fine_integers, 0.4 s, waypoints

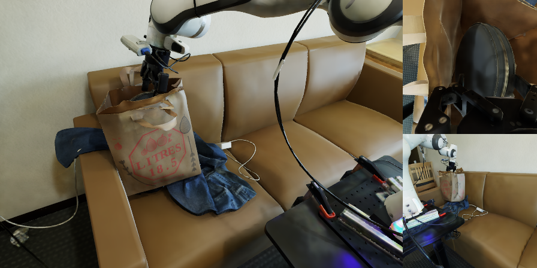R 672 443 382, -11 32 -94, 99 9 -8, 82. Camera 32 617 802, 64 -39 -67, -47 -88 6
67195,44276,38211,-19193,-20810,-2293,8220

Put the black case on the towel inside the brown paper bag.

67565,41459,47480,-19254,-20850,-2390,8220
